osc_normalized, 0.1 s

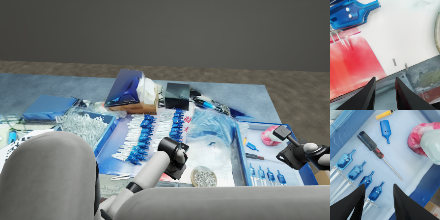R 379 -384 152, 42 6 -90, 53 -83 20, 38. L 354 52 51, 7 -5 -100, -56 -83 0, 25. Base. Camera 63 58 763, 69 3 -73, 0 -100 -4

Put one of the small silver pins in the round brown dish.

[-0.004, 0.008, -0.001, 0.005, 0.002, 0.000, 0.15, 0.004, -0.030, -0.031, 0.001, -0.006, 0.002, 0.45, 0.000, 0.000, 0.000]
